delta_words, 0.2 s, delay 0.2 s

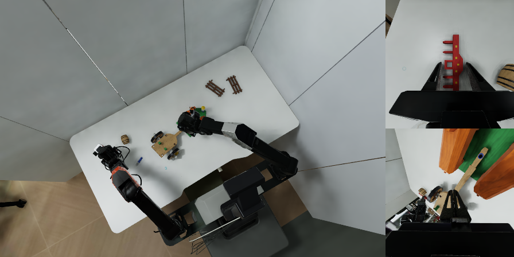R -65 1388 311, -51 85 12, 78 52 -34, 0. L -462 1448 188, -50 77 40, 62 -1 79, 52. Camera 1462, 0 98 22, 100 0 0

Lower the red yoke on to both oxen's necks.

R right 0 tipaway 0 L left 2 down 2 tipaway 0 close 52
